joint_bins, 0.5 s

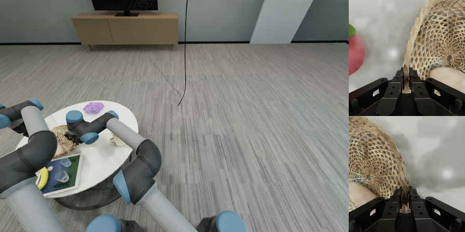R joints -131 -22 25 -114 -77 59, 488 604 51, 5 41 -91, -12 -90 -41, 9. L joints -137 -31 33 -77 -101 53, 519 853 50, -6 -32 -95, -14 -94 32, 7. Camera -90 -20 881, 70 -2 -72, -3 -100 0

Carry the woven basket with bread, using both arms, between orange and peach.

124 123 119 143 129 124 0 124 126 112 145 127 124 1
